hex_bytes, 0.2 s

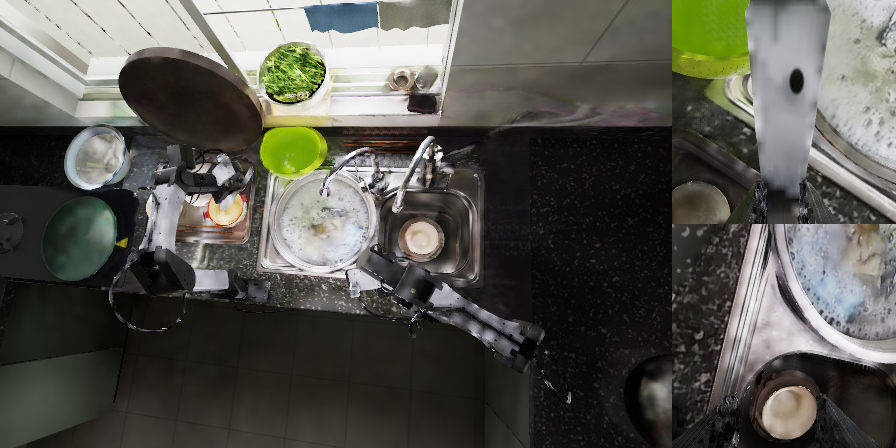R -64 984 91, -36 91 21, -16 -29 94, 36. L -469 1006 361, 52 82 24, 46 -4 -89, 17. Camera 1155, -17 96 22, 99 17 0

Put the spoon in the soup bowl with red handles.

8008008008008008009D18047FE7FC802807800FFF
